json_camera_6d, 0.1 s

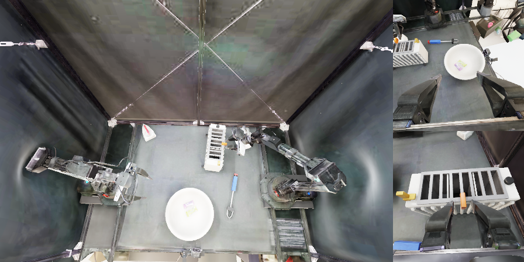R 170 74 1049, -80 15 58, 15 -88 45, 32. L -206 236 766, 79 41 45, -22 88 -42, 70. Camera 1135, 1 -44 -90
{"right": {"position": [0.170, 0.074, 1.049], "rotation": [-0.575, -0.449, -0.683, 0.154, -0.880, 0.449], "gripper": 0.032}, "left": {"position": [-0.206, 0.236, 0.766], "rotation": [0.567, -0.240, -0.788, -0.218, 0.879, -0.424], "gripper": 0.070}}

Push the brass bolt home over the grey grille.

{"right": {"position": [0.171, 0.060, 1.024], "rotation": [-0.571, -0.447, -0.688, 0.161, -0.883, 0.440], "gripper": 0.034}, "left": {"position": [-0.206, 0.236, 0.766], "rotation": [0.567, -0.240, -0.788, -0.218, 0.879, -0.424], "gripper": 0.070}}
